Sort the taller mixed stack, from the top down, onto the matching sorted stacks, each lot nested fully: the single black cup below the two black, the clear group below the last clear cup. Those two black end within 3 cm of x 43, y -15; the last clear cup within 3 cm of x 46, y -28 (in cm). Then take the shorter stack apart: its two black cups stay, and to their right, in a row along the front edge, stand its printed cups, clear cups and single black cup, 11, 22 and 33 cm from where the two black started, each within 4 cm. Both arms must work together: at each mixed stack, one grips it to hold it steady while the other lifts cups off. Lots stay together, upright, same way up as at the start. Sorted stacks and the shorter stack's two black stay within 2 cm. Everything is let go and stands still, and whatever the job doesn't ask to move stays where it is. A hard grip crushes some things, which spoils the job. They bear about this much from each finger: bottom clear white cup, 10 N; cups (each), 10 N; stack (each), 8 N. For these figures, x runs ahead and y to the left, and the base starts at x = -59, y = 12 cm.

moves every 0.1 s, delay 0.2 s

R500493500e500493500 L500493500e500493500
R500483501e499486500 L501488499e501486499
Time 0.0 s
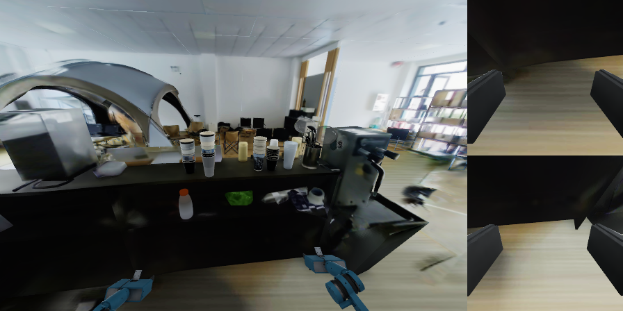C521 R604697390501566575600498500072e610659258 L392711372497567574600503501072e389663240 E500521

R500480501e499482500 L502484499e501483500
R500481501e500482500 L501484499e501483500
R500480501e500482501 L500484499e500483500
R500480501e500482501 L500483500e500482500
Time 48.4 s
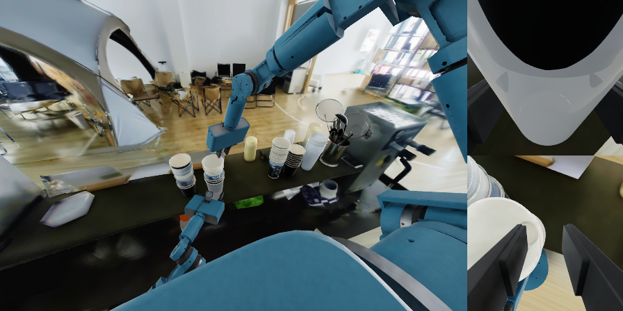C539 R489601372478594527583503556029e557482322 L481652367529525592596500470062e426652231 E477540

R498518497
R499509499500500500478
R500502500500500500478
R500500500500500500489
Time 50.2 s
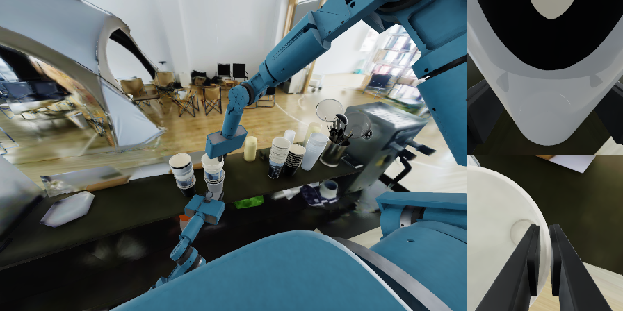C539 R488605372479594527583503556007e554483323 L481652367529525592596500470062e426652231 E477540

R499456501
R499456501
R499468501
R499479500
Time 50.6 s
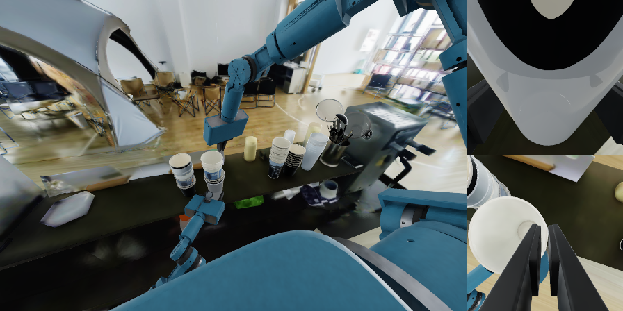C539 R488590372479594526583502556006e558479318 L481652367529525592596500470062e426652231 E477540

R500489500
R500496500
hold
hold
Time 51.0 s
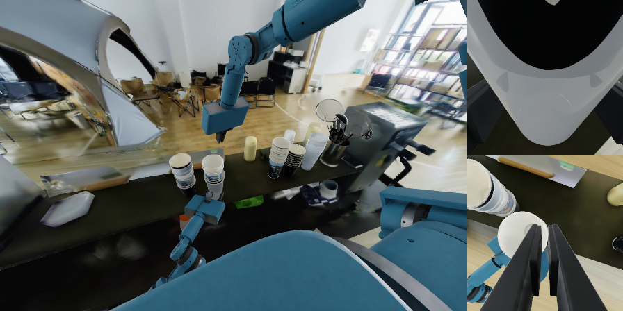C539 R488582372479594527583503556005e561476315 L481652367529525592596500470062e426652231 E477540

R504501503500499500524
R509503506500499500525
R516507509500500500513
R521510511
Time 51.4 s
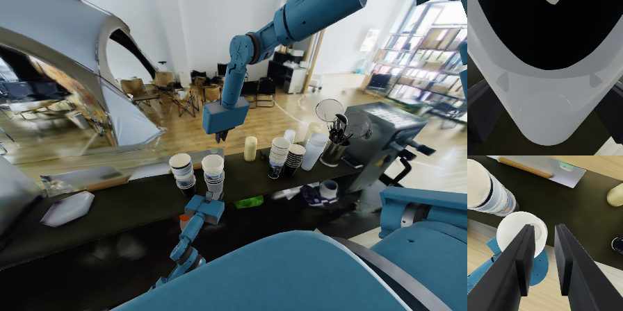C539 R489581373478594527582503557023e562476315 L481652367529525592596500470062e426652231 E477540

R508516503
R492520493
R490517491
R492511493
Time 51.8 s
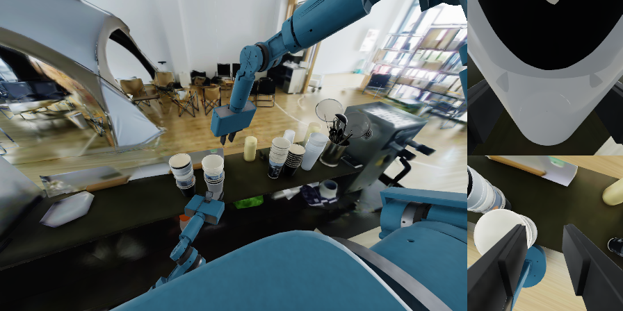C539 R493587375478594527582503557030e565477318 L481652367529525592596500470062e426652231 E477540

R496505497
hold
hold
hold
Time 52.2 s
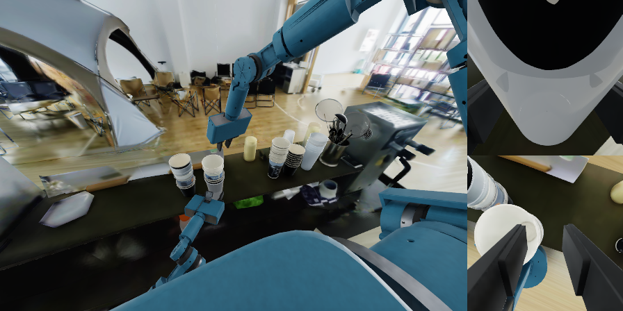C539 R490591373479594527582502557030e561478319 L481652367529525592596500470062e426652231 E477540

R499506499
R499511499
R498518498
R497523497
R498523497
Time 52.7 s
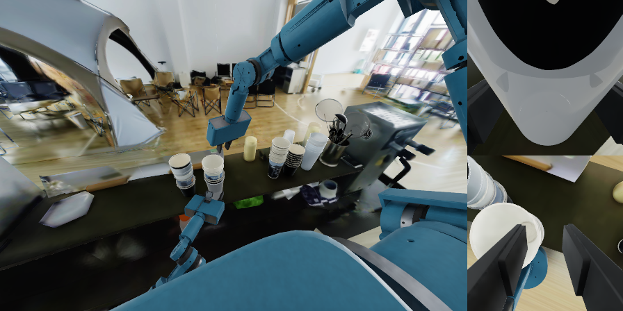C539 R490594373478594527582503557030e559479319 L481652367529525592596500470062e426652231 E477540

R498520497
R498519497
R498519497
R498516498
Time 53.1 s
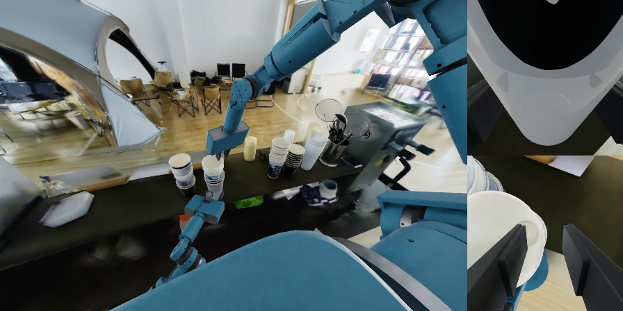C539 R489603372478594527582503557030e555482322 L481652367529525592596500470062e426652231 E477540

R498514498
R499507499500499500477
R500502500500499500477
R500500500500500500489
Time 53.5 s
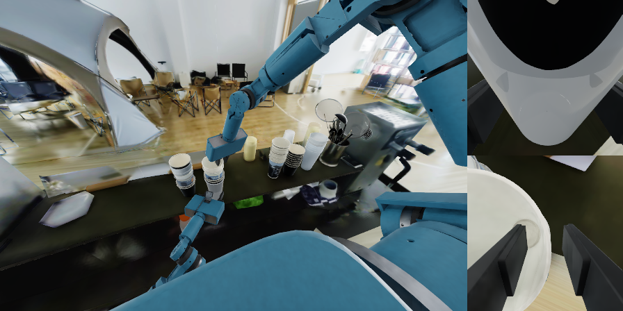C539 R488609371478594527582503557024e552485324 L481652367529525592596500470062e426652231 E477540

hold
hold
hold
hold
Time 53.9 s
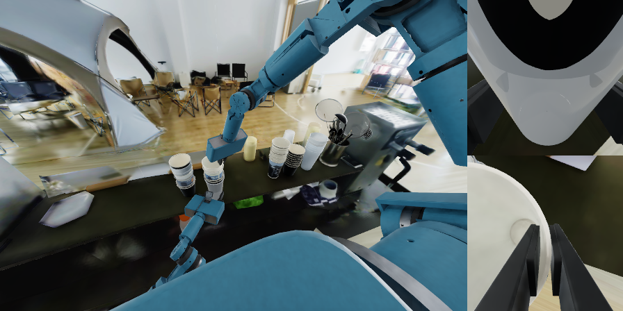C539 R488610371478594527582503557007e552485324 L481652367529525592596500470062e426652231 E477540

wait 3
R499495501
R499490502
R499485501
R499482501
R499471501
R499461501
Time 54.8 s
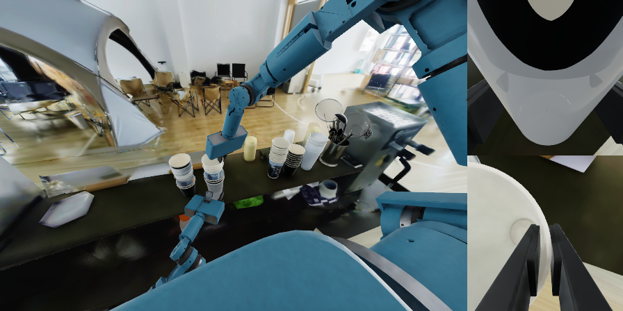C539 R488606371479594526582502557007e554483323 L481652367529526592596500470062e426652231 E477540

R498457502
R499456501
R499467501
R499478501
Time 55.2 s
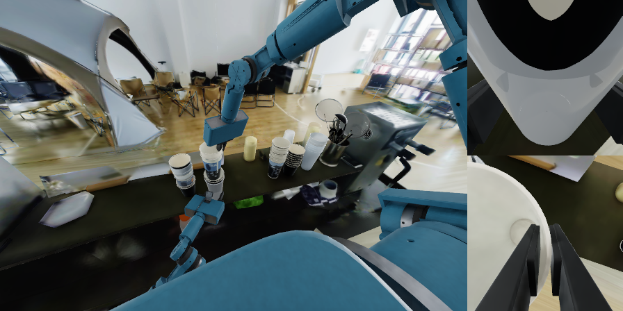C539 R488590371479594526582502557007e558479318 L481652367529526592596500470062e426652231 E477540

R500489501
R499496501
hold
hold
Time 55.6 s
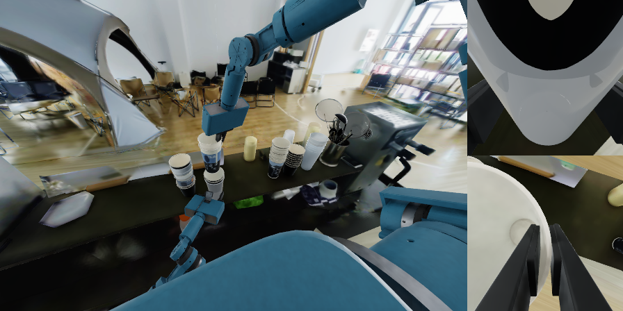C539 R488582372478594527582502557007e561476315 L481652367529526592596500470062e426652231 E477540

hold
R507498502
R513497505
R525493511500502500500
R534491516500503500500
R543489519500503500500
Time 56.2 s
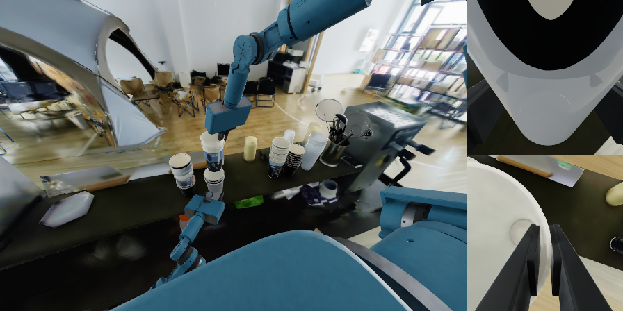C539 R491581373478594527582503557007e565475316 L481652367529525592596500470062e426652231 E477540

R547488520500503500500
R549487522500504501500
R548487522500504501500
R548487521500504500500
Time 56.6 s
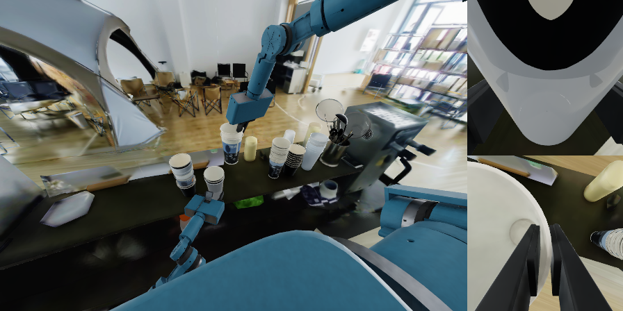C539 R510577381480594528585503553007e579473317 L481652367529525592596500470062e426652231 E477540

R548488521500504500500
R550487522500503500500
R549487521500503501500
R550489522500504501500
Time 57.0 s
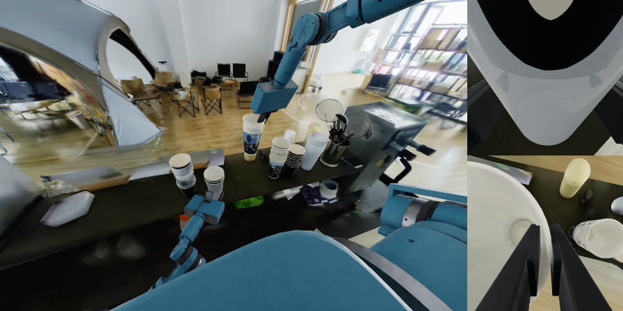C539 R531572390482594528587502549007e594473318 L481652367529525592596500470062e426652231 E477540

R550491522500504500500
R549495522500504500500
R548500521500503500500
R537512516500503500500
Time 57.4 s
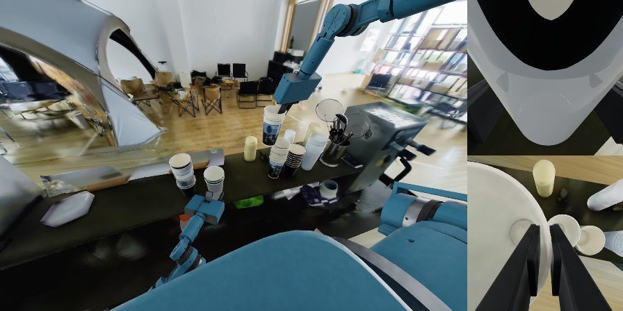C539 R553568400483594529590502544007e608475318 L481652367529525592596500470062e426652231 E477540

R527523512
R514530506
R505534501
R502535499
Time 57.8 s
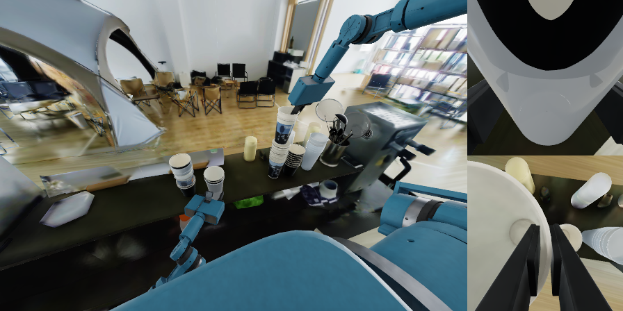C539 R567573406484594530591502541007e616479321 L481652367529525592596500470062e426652231 E477540

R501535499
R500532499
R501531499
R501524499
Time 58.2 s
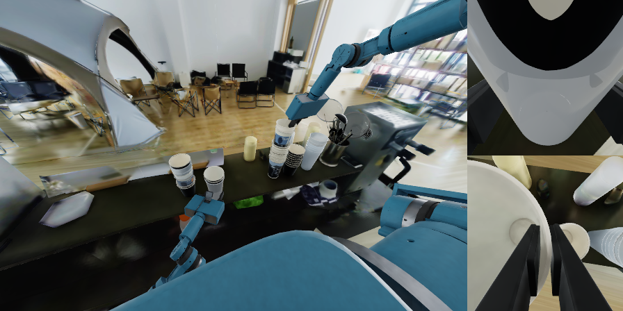C539 R567588406484594530591502542007e617483326 L481652367529525592596500470062e426652231 E477540

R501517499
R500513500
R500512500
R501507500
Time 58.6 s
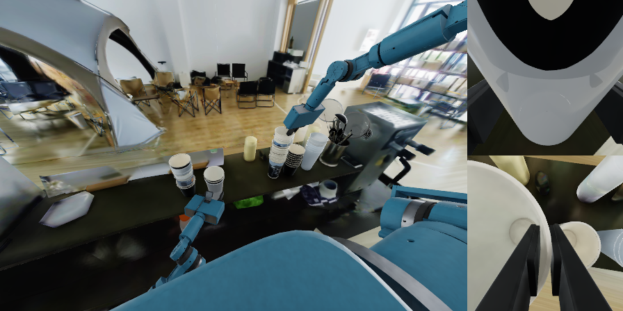C539 R568597406484594530591502542007e616485330 L481652367529525592596500470062e426652231 E477540

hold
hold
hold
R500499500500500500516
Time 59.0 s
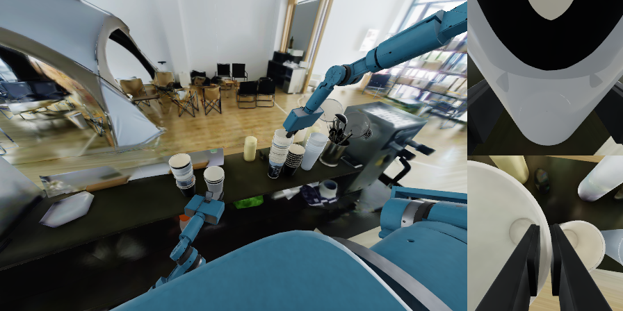C539 R568600406484594530591502542007e616486332 L481652367529525592596500470062e426652231 E477540

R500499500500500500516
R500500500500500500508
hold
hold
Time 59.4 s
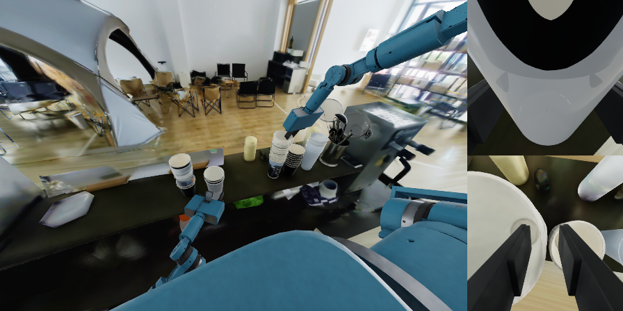C539 R568600406484594530591502542023e616486332 L481652367529525592596500470062e426652231 E477540

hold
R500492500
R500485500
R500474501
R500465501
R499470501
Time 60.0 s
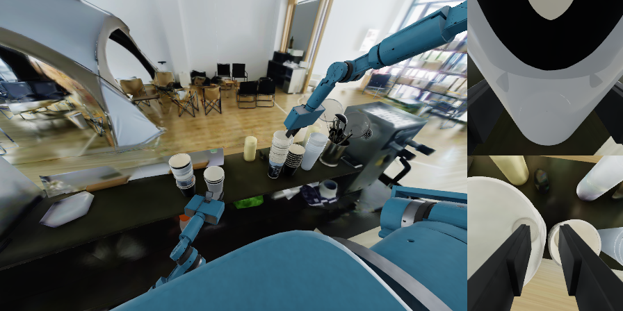C539 R568596406484594529591502541023e617485330 L481652367529525592596500470062e426652231 E477540

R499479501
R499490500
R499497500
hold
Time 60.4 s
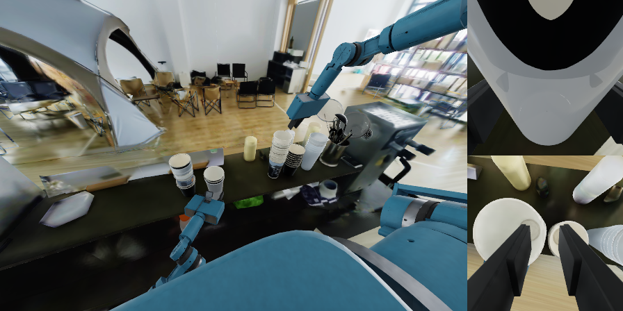C539 R568586406484594530591502541023e617482326 L481652367529525592596500470062e426652231 E477540

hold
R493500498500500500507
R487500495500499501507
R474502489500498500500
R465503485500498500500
